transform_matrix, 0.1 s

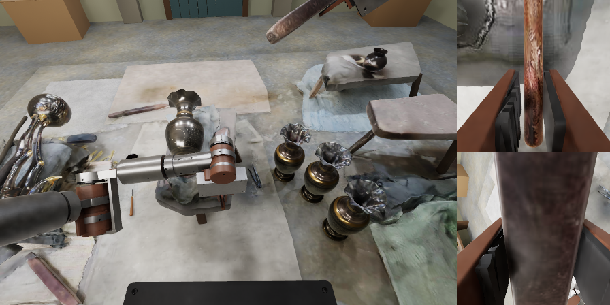R 693 -199 814, 54 43 -72, -44 -59 -68, 32. L 526 24 293, 9 2 -100, 11 -99 -1, 13. Base. Camera 152 0 950, 66 0 -75, -1 -100 0
right matrix: 0.719 -0.438 0.539 0.693 -0.683 -0.591 0.430 -0.199 0.130 -0.677 -0.724 0.814; gripper: 0.032
left matrix: 0.990 0.112 0.087 0.526 0.111 -0.994 0.022 0.024 0.089 -0.012 -0.996 0.293; gripper: 0.013
base: 0.000 0.000 0.000

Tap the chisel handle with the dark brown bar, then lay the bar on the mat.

right matrix: 0.719 -0.439 0.539 0.693 -0.683 -0.591 0.430 -0.199 0.130 -0.677 -0.724 0.814; gripper: 0.000
left matrix: 0.990 0.110 0.093 0.537 0.109 -0.994 0.020 0.023 0.095 -0.009 -0.995 0.291; gripper: 0.000
